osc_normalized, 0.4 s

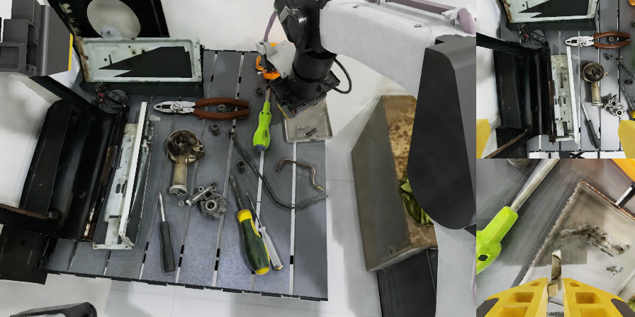R 428 -43 33, 14 8 -99, 63 -78 3, 9. L 273 270 310, 46 -2 -89, -1 -100 2, 94. Camera 48 3 555, 45 9 -89, 10 -99 -5

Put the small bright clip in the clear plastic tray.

[-0.002, 0.000, -0.034, -0.010, 0.007, 0.000, 1.00, 0.000, 0.000, 0.000, 0.000, 0.000, 0.000, -1.00]
